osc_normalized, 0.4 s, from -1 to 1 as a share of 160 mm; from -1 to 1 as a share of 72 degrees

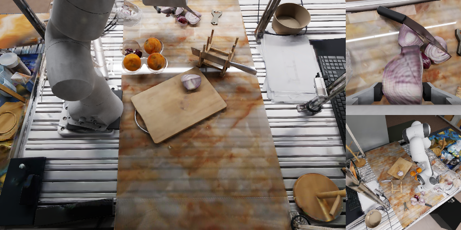R 464 -246 94, -3 -10 -99, -21 -97 10, 58. Camera -375 -280 827, 40 1 -92, 0 -100 -1

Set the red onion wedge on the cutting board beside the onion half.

[-0.042, -0.005, 0.019, 0.000, 0.001, -0.007, -0.44]
